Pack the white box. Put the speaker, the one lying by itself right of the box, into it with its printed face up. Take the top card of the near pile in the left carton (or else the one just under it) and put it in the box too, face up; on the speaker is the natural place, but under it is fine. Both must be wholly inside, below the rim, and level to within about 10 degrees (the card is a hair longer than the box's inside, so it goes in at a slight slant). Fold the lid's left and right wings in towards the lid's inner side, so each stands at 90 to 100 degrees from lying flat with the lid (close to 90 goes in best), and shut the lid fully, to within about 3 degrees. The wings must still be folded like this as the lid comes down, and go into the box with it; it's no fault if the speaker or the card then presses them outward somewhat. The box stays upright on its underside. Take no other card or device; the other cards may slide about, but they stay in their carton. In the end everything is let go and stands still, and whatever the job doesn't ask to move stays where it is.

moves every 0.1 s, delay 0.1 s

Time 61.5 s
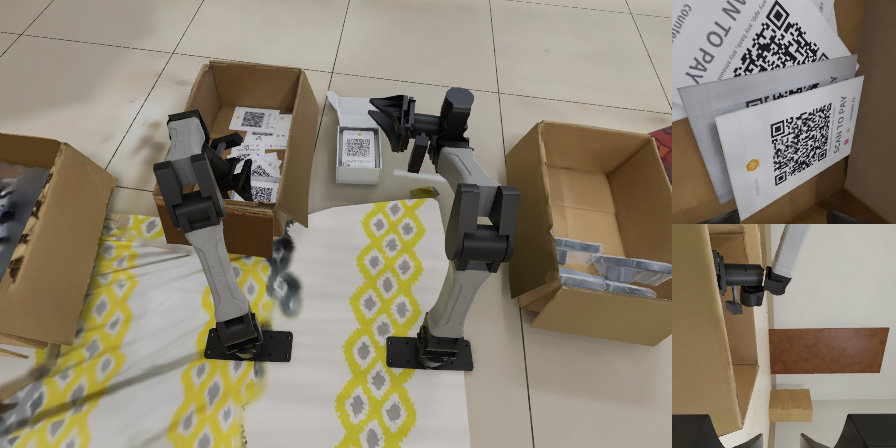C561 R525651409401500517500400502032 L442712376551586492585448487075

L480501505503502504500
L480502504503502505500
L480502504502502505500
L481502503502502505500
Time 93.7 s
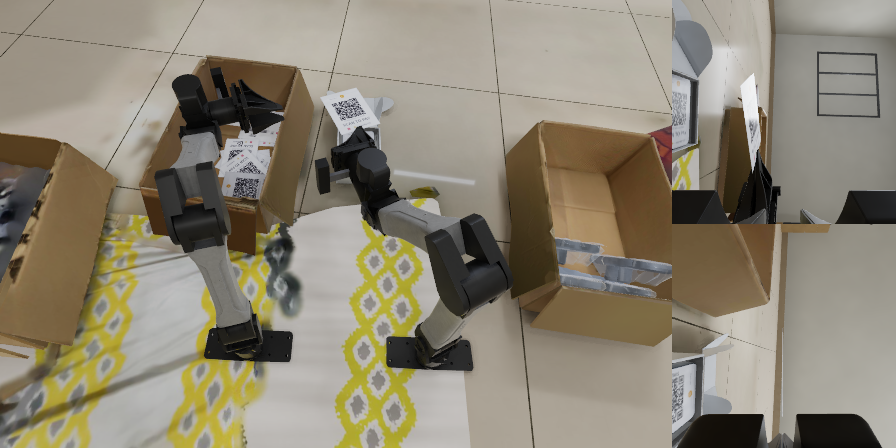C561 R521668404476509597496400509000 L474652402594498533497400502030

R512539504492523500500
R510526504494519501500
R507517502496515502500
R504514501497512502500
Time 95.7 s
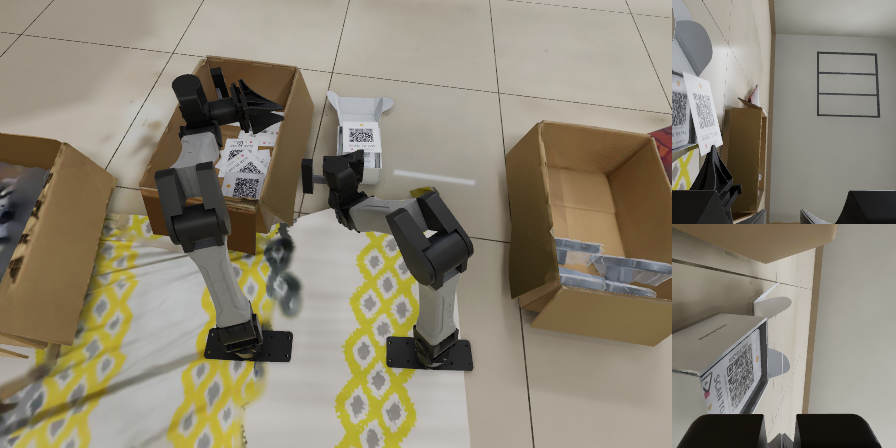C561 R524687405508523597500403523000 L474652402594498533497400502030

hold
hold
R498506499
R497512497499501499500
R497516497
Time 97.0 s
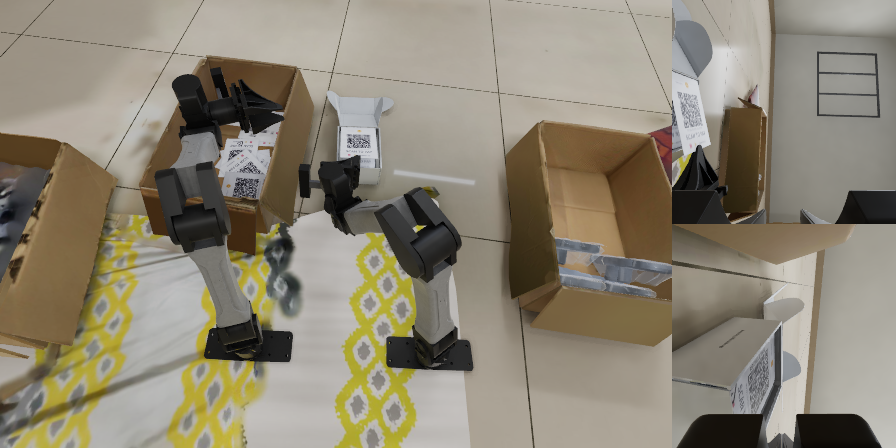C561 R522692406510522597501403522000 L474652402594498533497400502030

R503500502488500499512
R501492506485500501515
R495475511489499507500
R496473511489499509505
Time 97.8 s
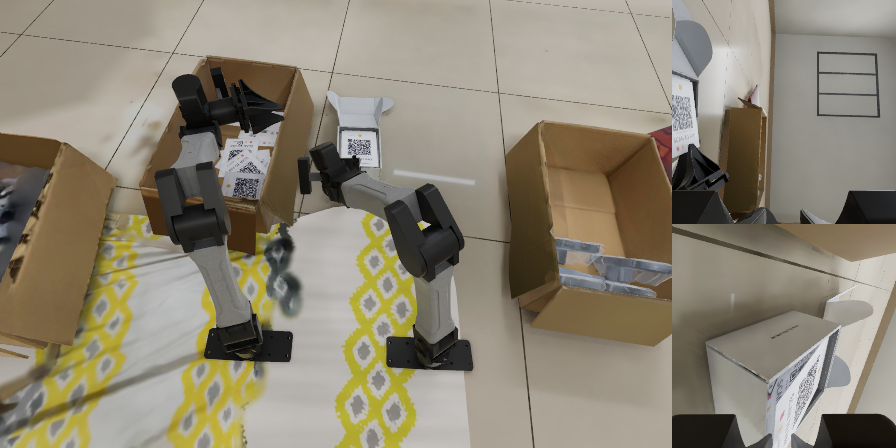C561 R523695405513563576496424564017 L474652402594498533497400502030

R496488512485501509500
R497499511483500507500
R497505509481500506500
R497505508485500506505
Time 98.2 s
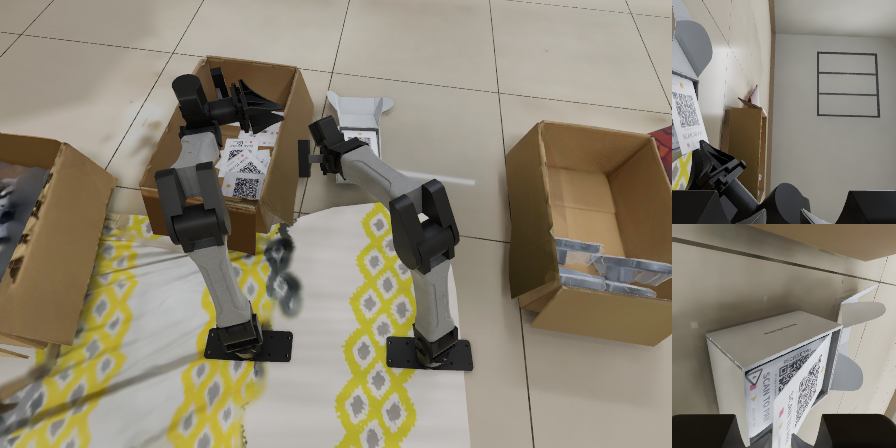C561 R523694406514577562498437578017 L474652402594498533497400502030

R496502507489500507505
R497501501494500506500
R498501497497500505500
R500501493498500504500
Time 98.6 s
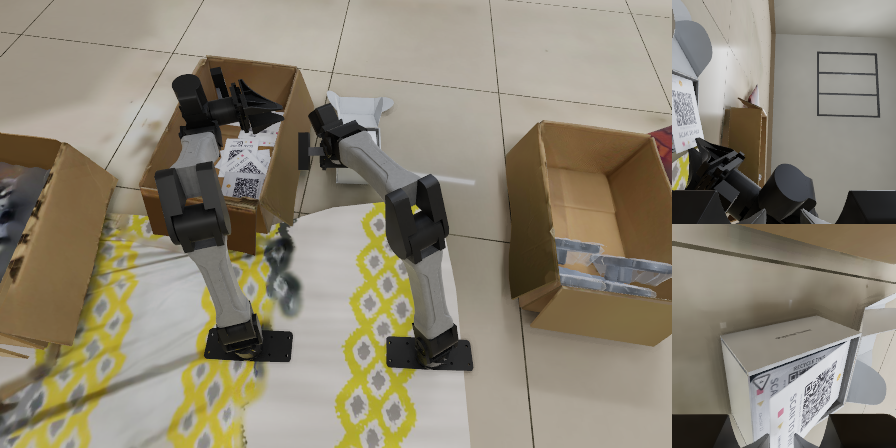C561 R522695407511582556500444583021 L474652402594498533497400502030

R501500489498500503500
R501497485499500503500
R501489484502500503500
R501472487508500504500
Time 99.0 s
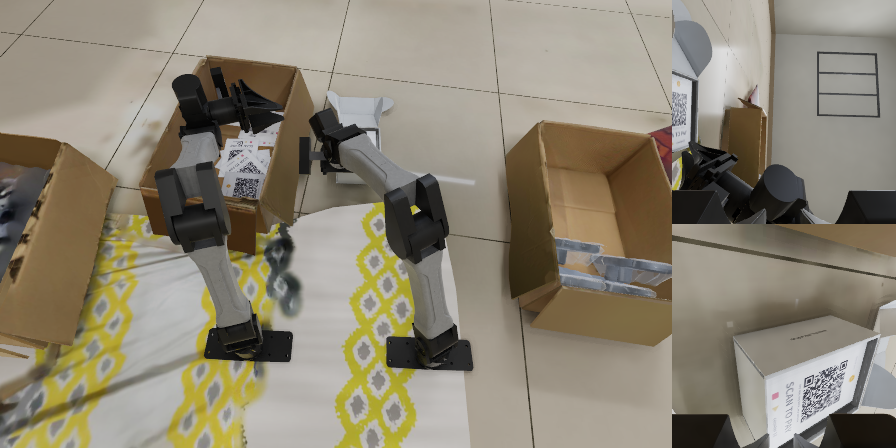C561 R523699404512584552501447585021 L474652402594498533497400502030

R499456490513500505500
R503455496514504510500
R508463501513509514500
R512478504510513517506
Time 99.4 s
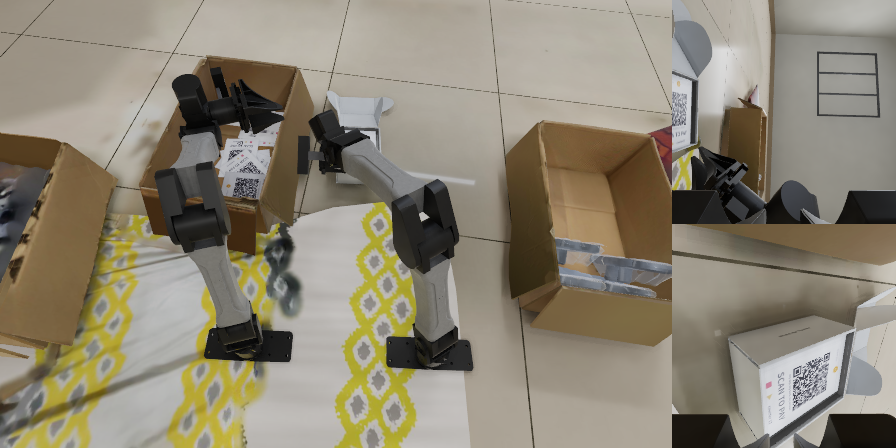C561 R521690403507577563507437577021 L474652402594498533497400502030

R515489505507515519506
R518493506506516521506
R517491506506515523500
R514488506507515524506 L505504501502498505500
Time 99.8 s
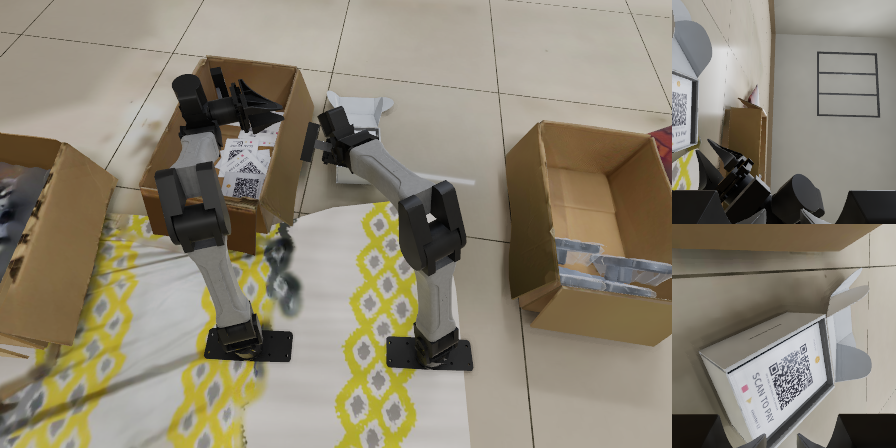C561 R525692407505573568530434569028 L474652402594498533497400502030

R512485506507514524505 L510508501504496510500
R512486506507514524505 L516513501520495520494
R512487505507514524500 L520510504532494528494
R512488505507514524506 L525511505532494531494
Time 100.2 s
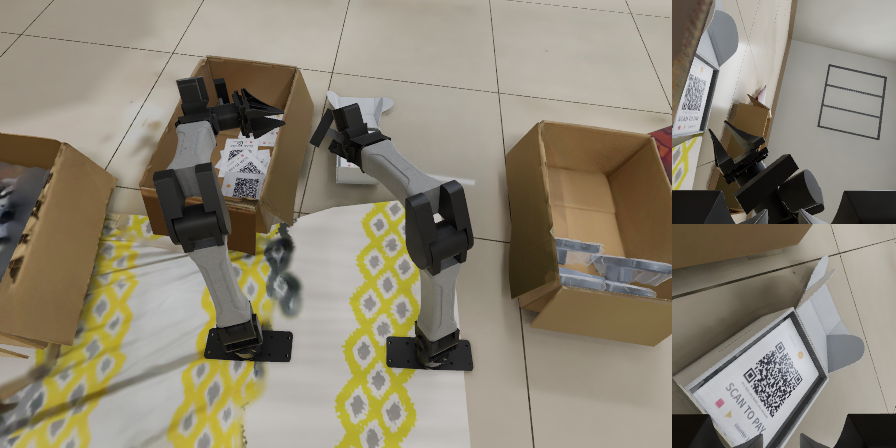C561 R528691411500568574554438557033 L476656402593508536503401514020

R512488505506514524505 L526513505527493531500
R512487505507514525505 L524512505522492530495
R512486505507515525500 L521514504518491528495
R512486505507515524506 L520519503514490527495
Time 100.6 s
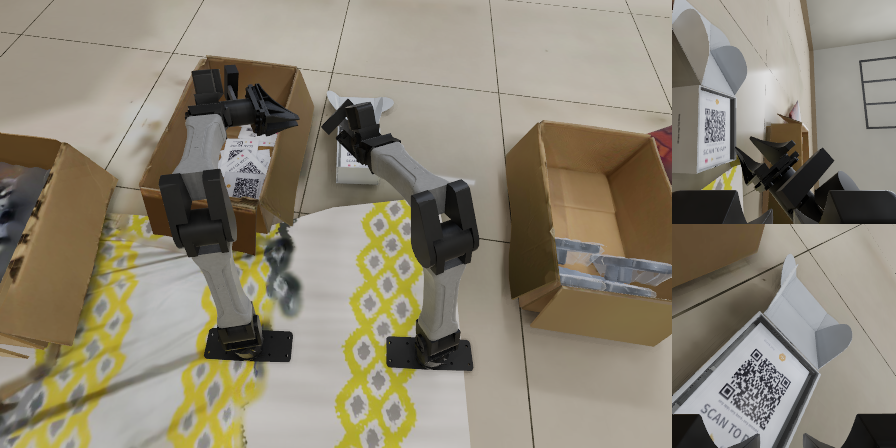C561 R531692414498562578574448542038 L484658403587523545530405491016

R512486505507514524500 L520525502510489526500
R512487505507514524505 L519528503509489526495
R513487505507514524500 L518528503509489526500
R512486506507514524506 L516526503509489527500
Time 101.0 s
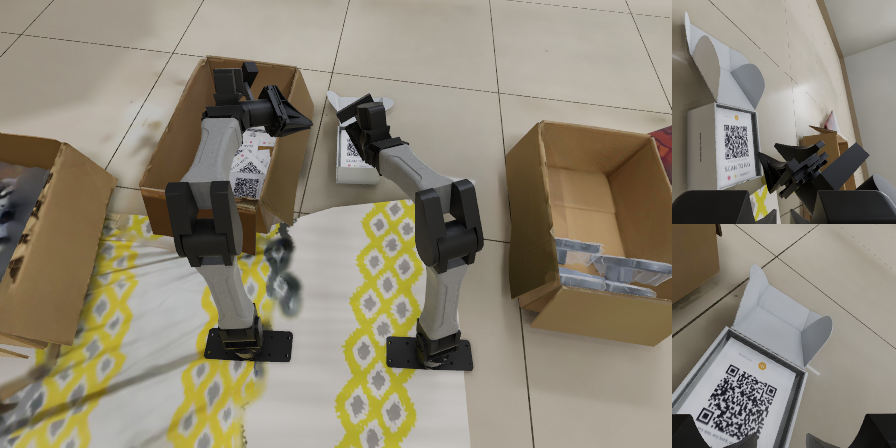C561 R534693419499554584591465523045 L493664404574538555554417484011

R512486505507514523500 L514524502509489526500
R509486502505510518500 L507518501507491520500
R509488500504509516500 L504517500506491518500
R508488501505508515500 L502517499505492516500
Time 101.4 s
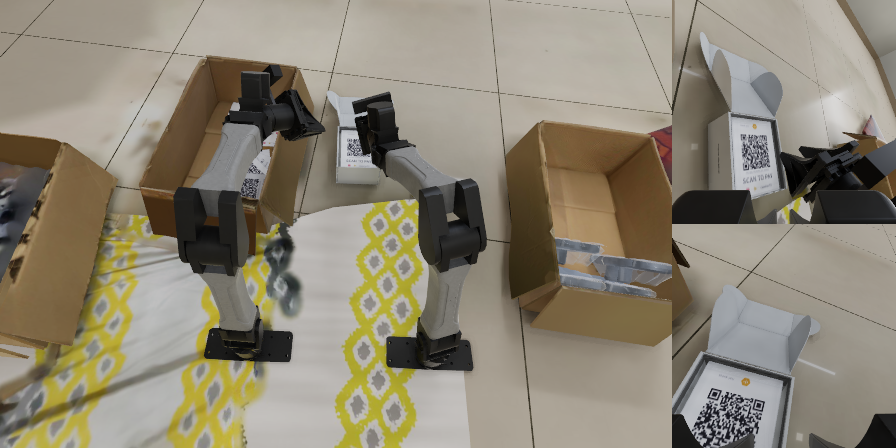C561 R536693421501551586597479512048 L497668405564545562568429482011

R509488502505508514500 L505517497504493516500
R509490500504507512500 L506514496503494514500
R509490500503506510505 L504512496504495513489
R509491500503505510505 L503511496504495512489
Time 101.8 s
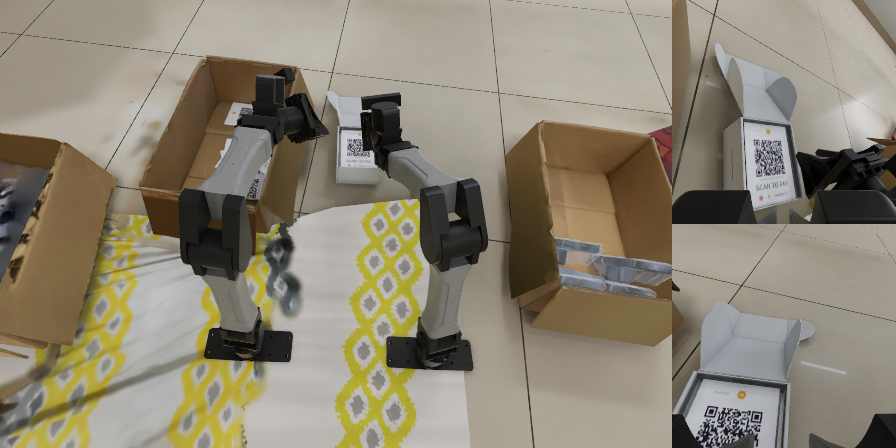C561 R536692422501547588599490504049 L500671406555549567577438483000

R510491501504505509500 L503511495504495512500
R510492501503506509500 L504511494503496512500
R509494498502504507500 L502510494502497509500
R507494498501503505500 L500508494501498507500
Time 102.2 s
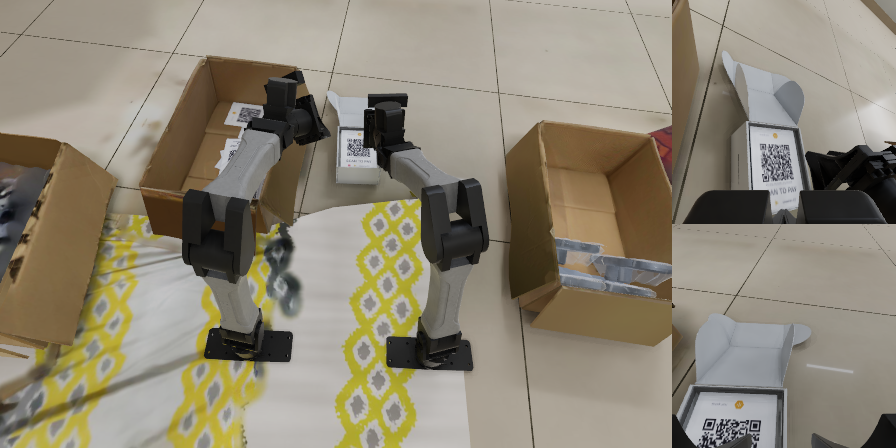C561 R537691424502544590600497499052 L502673406549551571582445483000

R508495497501502503500 L498507493501498505500
R508495497 L499506492500499504500
R508495497 L500506491500500504500
R508494497 L501505491500500503500
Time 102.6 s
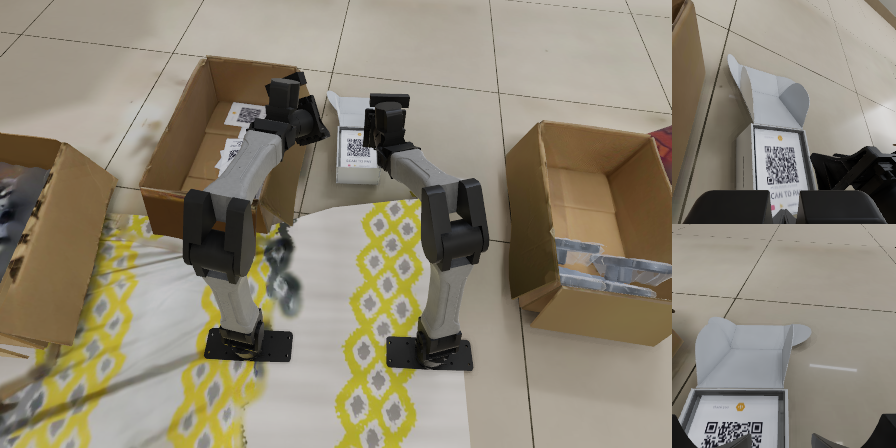C561 R537692423503545589600499498052 L501673406546552572583447485000

R507493497 L501503493
R503490498 L501502496
R500489499
R499490500
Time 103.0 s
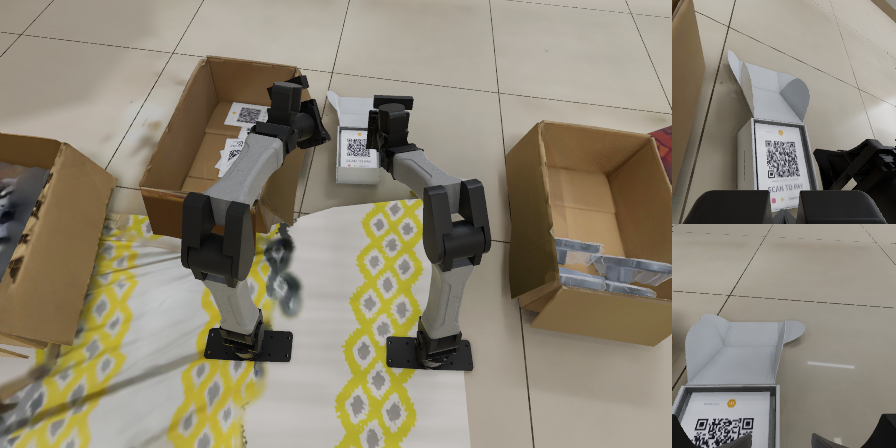C561 R540691423504544590600500496052 L502674404546553572584449484000

R499495500
hold
hold
hold
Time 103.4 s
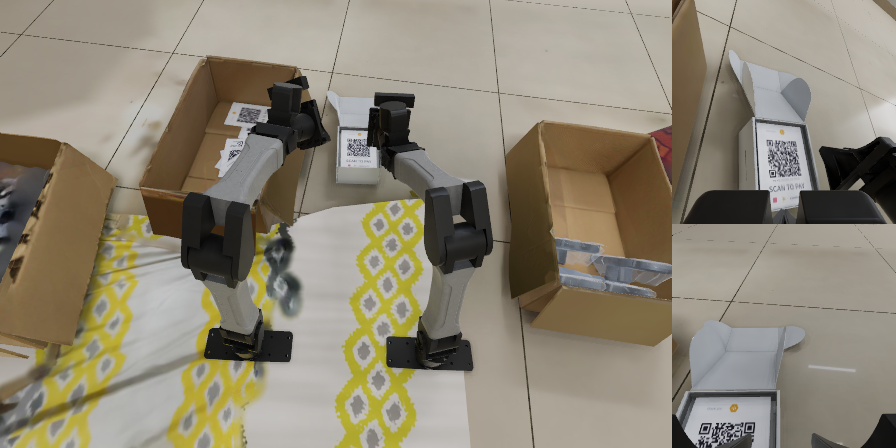C561 R539690423503544590600500496052 L502674404546553572584449484000

hold
R500505513502499499500 L508508509
R501508526505499499500 L515518518
R502514537506499498500 L521529524
R503525542504499496500 L523541529495499501500
R502527536502498495500 L519539528495498500500
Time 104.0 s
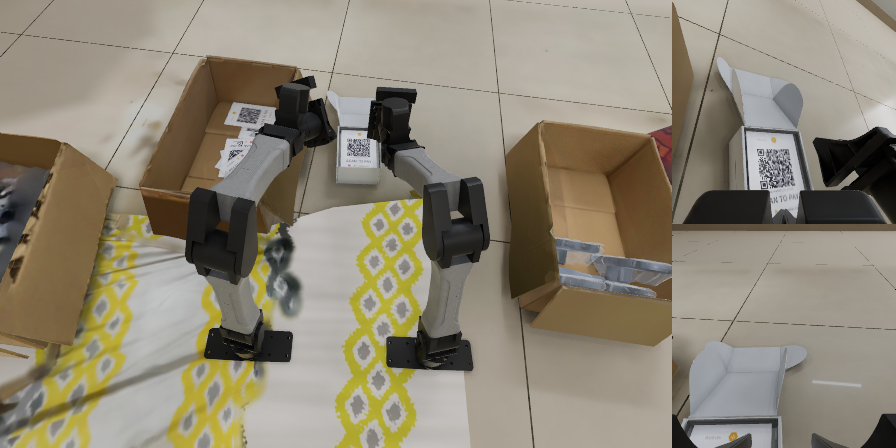C561 R540689432503534594600502496052 L508679408547551572584450481000

R501525537503498495500 L519530531497498499500
R501519541505498496500 L520525533
R501517538505498496500 L519522531
R502521538505498496500 L519529528498498499500
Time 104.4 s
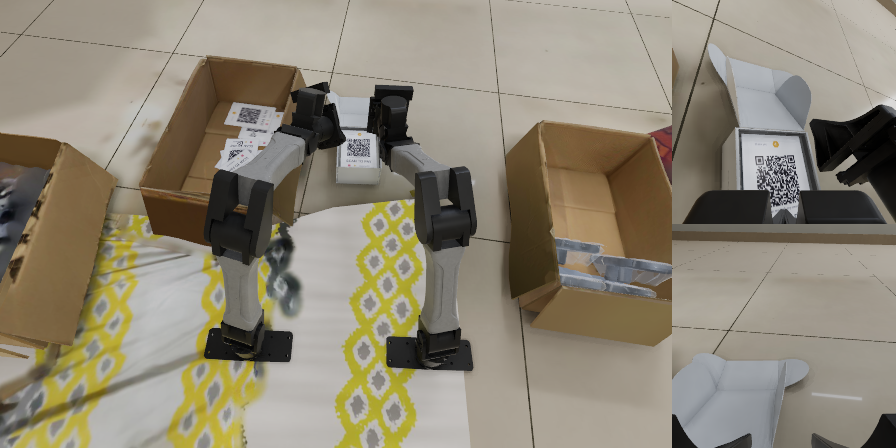C561 R541692444502527596600500498052 L515688416547552572585450481000

R502524541505498495500 L519534527498498499500
R501524535504498496500 L515529524498497499500
R502526536503498496500 L511531518497497499500
R502525540504498496500 L508530516498498499500
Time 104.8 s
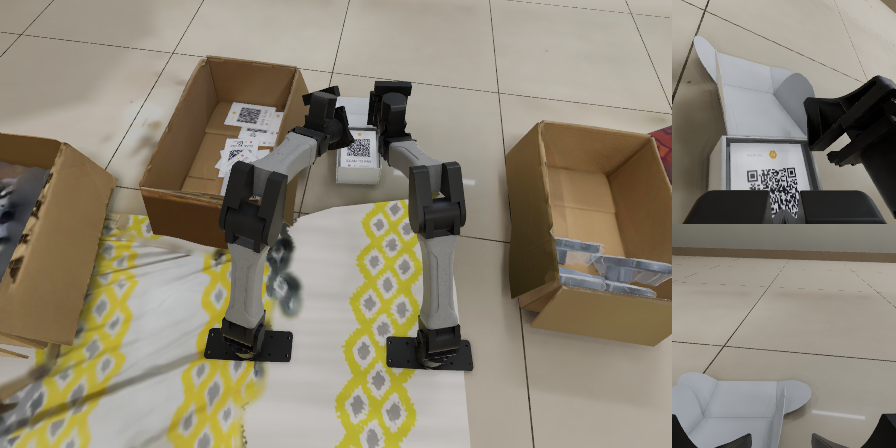C561 R541695454501521598600499499052 L519695420546552572585450482000

R501522532503499496500 L505524515498498499500
R501524528501499496500 L503526511497498499500
R500522528500499496500 L503525509498498499500
R500520522499499497500 L503522508498498499500
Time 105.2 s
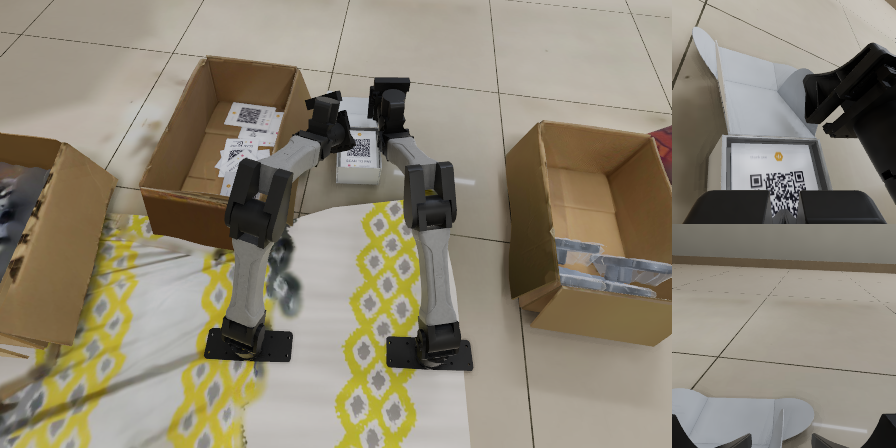C561 R542696465501515599600498500052 L520698423546550573585450481000

R501522519498500497500 L501527504496499499500
R501524519497500497500 L501533501494499499500
R501524520498500497500 L500536500494499500500
R501525513498500497500 L499537499493499500500
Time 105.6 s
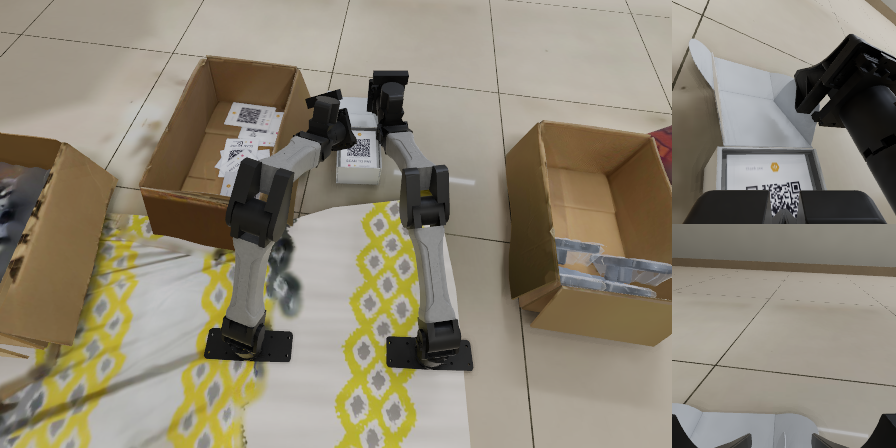C561 R542696470501515599600498500052 L520698424546548575584450480000

R502526507497500497500 L499535498493499500500
R502525504497500497500 L500532499493499500500
R502523504497500497500 L500530499493499500500
R502523503497500497500 L499529500493499500500
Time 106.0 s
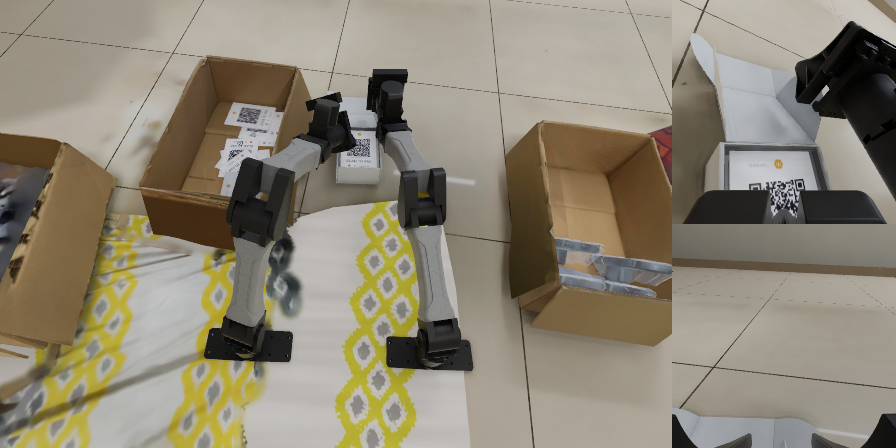C561 R542696471501515599600498500052 L520699424546549574584450480000

R498524503497500497470 L500528499493499500500
R495524501497500498470 L499523500495499500500
R492518500497500498483 L499513500497499500500
R489508500499500499505 L499513500497500501500
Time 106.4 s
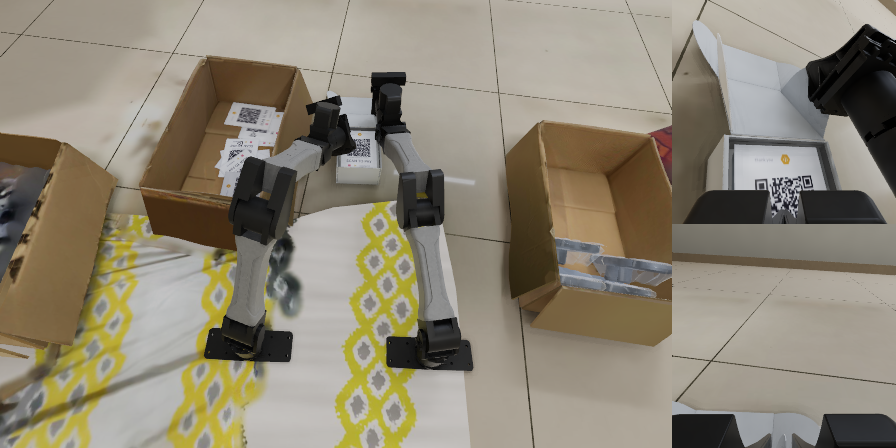C561 R542700472501516599600497500023 L520703424546550573584449483000

R487509500 L499513500497500501500
R487509500 L499512500
R487508499 L498512498
R488508499499500499477 L498511498
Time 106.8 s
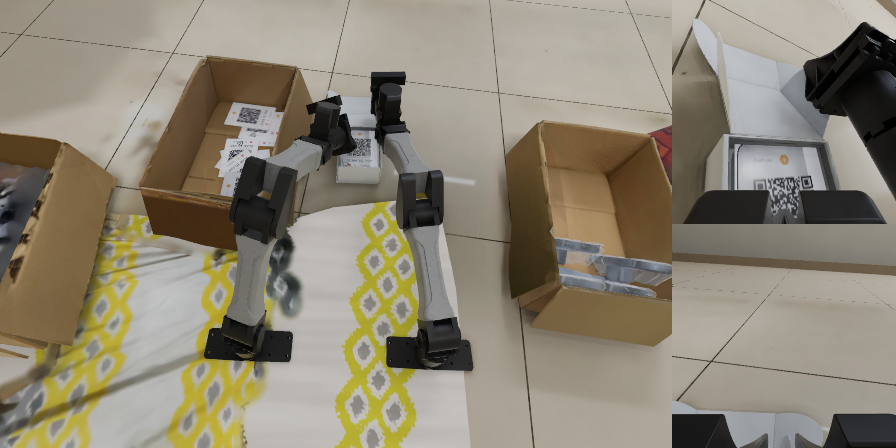C561 R541700472501516599600497500023 L521703425546550573584448483000

R490508499499500499477 L498511498
R492509499498501499492 L498511498
R497511499 L496511497498499502500
R497510500 L496511497498499502500
